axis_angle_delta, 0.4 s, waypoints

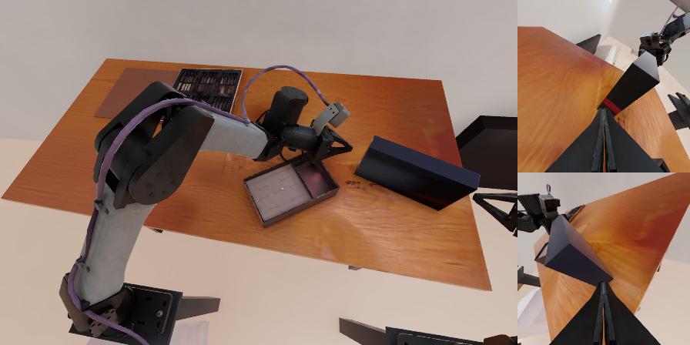R 295 -391 67, 55 72 -43, 53 -70 -48, 0. L 400 -127 65, 6 -95 -30, -89 -18 41, 0. Camera 58 2 543, 46 13 -88, 14 -99 -7

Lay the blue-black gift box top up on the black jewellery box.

right position: -0.1 0.8 0.5; rotation: 0.99 0.10 0.00 4.0
left position: -0.5 -0.5 -0.8; rotation: -0.11 0.25 -0.96 1.7
